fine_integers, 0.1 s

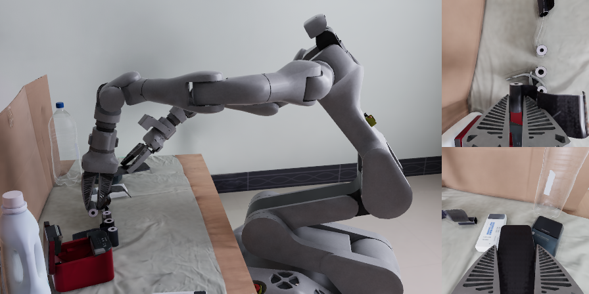R 695 -149 76, 62 45 -64, 58 -81 -1, 74. L 635 326 147, 20 10 -97, -85 -47 -22, 25. Base. Camera 31 1639 840, 15 -93 -34, -99 -16 0
69482,-14946,7630,-25052,-7924,-11629,7448,63477,32550,14685,-25382,14929,-1759,2501,0,0,0

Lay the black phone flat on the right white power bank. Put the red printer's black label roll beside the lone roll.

71538,-10019,7663,-25294,-7707,-11853,3384,64823,27490,14203,-25064,15245,-1887,0,-4,-13,-1
